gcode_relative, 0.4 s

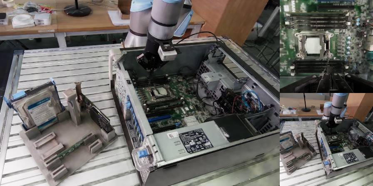R 293 -62 100, -11 1 -99, 0 -100 0, 0. Camera 751 -300 512, -64 29 -71, 31 94 11

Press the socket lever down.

G91 G1 X-0.5 Y23.5 Z-22.8 A0.0 B0.0 C0.0 S0.3
